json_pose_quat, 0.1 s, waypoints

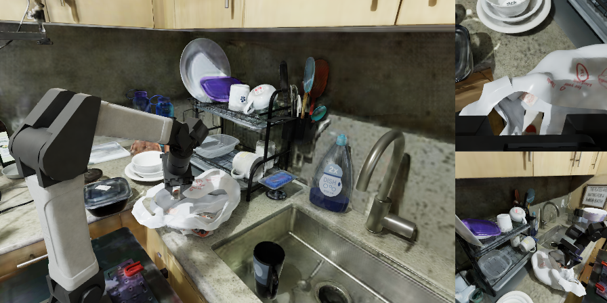R 324 165 129, 22 59 -77, 92 -40 -5, 24. Camera -9 -403 553, 63 66 -41, 73 -68 3
{"arm": {"position": [0.324, 0.165, 0.129], "rotation": [0.203, -0.792, -0.510, -0.268], "gripper": 0.024}}

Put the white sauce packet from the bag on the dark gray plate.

{"arm": {"position": [0.330, 0.168, 0.147], "rotation": [0.203, -0.778, -0.518, -0.290], "gripper": 0.018}}
